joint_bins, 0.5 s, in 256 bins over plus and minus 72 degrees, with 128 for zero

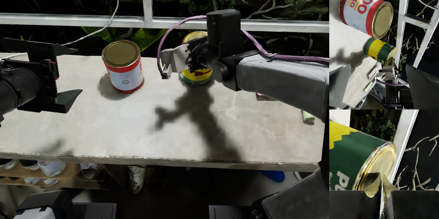R joints 18 95 56 8 -5 -94, 464 -99 153, 78 35 -52, 47 23 85, 2. L joints 9 47 47 -35 14 -81, 278 200 241, 82 -11 -57, 56 -7 82, 87. Camera -9 -7 586, 50 2 -87, 2 -100 -1

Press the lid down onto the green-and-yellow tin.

124 105 131 100 125 126 116 128 128 128 128 128 128 254
